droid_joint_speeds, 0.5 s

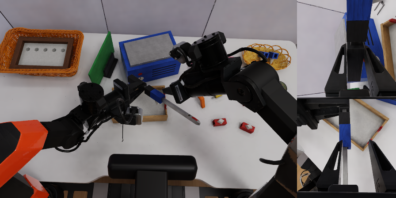R joints 38 105 -108 56 15 6, 296 -50 211, 29 56 -78, 65 -71 -27, 35. L joints -41 98 -37 -49 -7 75, 327 30 150, 65 -71 -27, -40 -3 -91, 22. Camera 18 8 744, 41 0 -91, 4 -100 2

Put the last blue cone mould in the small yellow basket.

[0.07, 0.00, 0.07, -0.08, -0.01, 0.02, 0.61, 0.00, 0.00, 0.00, 0.00, 0.00, 0.00, 1.00]
